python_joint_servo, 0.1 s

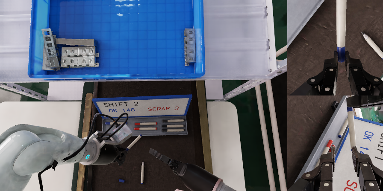R joints 44 -52 -49 76 -65 -33 -80, 392 16 168, 36 77 -52, 33 41 85, 23. L joints -94 62 80 -59 91 75 -76, 389 130 141, -5 -29 -96, -68 -69 24, 10. Camera 452 25 871, 22 6 -97, 5 -100 -5
right.servo_j([0.765, -0.910, -0.859, 1.322, -1.142, -0.569, -1.397])
right.gripper.move(0.023)
left.servo_j([-1.643, 1.088, 1.402, -1.027, 1.582, 1.303, -1.319])
left.gripper.move(0.010)

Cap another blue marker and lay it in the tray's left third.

right.servo_j([0.798, -0.919, -0.899, 1.318, -1.169, -0.530, -1.307])
right.gripper.move(0.024)
left.servo_j([-1.638, 1.115, 1.417, -0.943, 1.607, 1.292, -1.233])
left.gripper.move(0.000)
